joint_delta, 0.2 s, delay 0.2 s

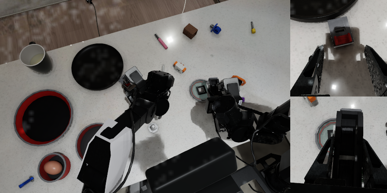R joints 39 91 -15 -45 -51 33, 298 -259 81, 75 -27 -60, -34 -94 -1, 34. L joints -50 143 -117 14 57 -39, 455 -16 36, 74 19 -64, 25 -97 0, 54. Camera 186 51 718, 29 -13 -95, -41 -91 0

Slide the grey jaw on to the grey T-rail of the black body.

R500500500500500500466 L528537451491480527499
